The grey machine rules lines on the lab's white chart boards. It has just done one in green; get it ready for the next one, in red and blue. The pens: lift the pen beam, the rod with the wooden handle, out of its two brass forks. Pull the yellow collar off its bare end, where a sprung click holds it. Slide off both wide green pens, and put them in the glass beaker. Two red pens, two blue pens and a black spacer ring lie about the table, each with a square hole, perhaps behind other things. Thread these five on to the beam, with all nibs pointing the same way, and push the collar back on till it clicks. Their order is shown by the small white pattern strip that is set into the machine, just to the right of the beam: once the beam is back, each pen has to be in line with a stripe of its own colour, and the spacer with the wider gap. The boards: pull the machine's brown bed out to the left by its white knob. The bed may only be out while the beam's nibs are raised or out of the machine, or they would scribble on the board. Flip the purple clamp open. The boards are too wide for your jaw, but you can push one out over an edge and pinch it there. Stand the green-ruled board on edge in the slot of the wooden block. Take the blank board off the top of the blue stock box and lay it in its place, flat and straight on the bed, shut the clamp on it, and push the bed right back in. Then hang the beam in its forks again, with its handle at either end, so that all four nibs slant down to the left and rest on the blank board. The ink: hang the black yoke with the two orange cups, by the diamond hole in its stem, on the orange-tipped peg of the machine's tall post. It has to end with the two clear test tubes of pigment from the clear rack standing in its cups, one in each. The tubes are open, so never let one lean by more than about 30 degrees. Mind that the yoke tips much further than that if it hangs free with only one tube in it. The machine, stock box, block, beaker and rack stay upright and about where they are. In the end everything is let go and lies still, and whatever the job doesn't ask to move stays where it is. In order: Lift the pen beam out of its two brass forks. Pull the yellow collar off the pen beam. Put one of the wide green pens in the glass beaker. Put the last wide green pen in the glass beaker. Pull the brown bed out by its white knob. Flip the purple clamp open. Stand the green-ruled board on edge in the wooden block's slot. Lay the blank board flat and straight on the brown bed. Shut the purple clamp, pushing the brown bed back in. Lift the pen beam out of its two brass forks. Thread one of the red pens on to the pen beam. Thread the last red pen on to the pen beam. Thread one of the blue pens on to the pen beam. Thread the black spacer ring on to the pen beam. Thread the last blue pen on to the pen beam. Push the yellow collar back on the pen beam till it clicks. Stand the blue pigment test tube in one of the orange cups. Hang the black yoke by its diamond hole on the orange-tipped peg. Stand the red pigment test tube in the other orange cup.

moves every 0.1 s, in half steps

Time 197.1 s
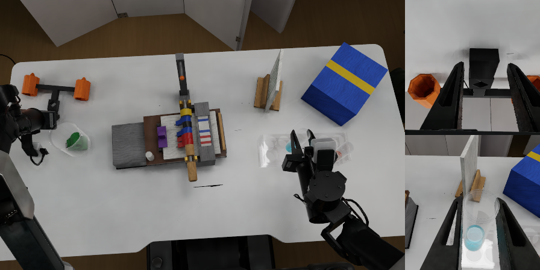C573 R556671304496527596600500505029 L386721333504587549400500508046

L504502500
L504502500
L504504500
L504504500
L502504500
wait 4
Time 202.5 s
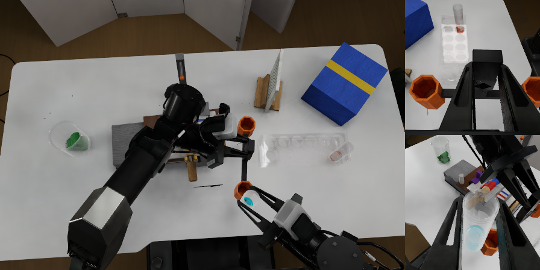C573 R518646265428526564567500574029 L526664289593535487488494401026

L489470435514526499490
L492478466508514498490
L497482488
L498488496
L500492498
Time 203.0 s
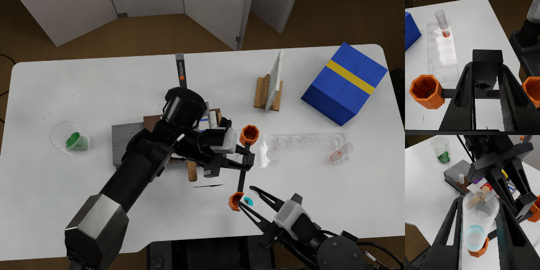C573 R518646265428526564567500574029 L525662283591536481480499402026

L500494498
L500492498
L500494498
L500496498
hold
L498496498
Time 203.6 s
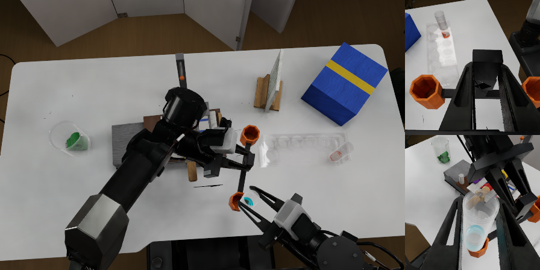C573 R518646265428526564567500574029 L525662283591535480479499402026

L498496498
L500496500
hold
hold
hold
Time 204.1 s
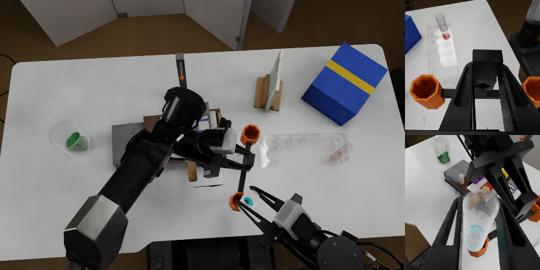C573 R518646265428526564567500574029 L525661283592535480479500402026

hold
R500512502504500500490
R500524504508500500490
R500538504
R500540502
R500542502
